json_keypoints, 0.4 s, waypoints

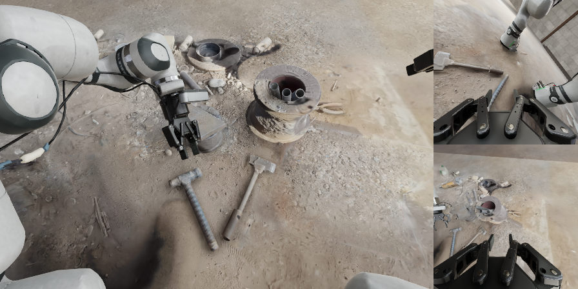R 461 -414 467, 53 18 -83, 27 -96 -4, 42. L 426 101 186, -74 -32 -59, -67 46 59, 58. Camera -16 -3 845, 59 3 -81, 3 -100 -2
{"right": {"points": [398.2, -436.3, 566.5, 453.0, -384.5, 468.2, 469.5, -444.3, 465.5]}, "left": {"points": [515.0, 139.9, 256.3, 400.2, 119.3, 208.3, 451.9, 83.5, 162.7]}}

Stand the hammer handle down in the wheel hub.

{"right": {"points": [398.2, -436.1, 566.2, 453.0, -384.3, 467.7, 469.5, -444.3, 465.1]}, "left": {"points": [489.7, 141.1, 226.3, 384.9, 136.3, 156.0, 435.7, 84.5, 127.2]}}
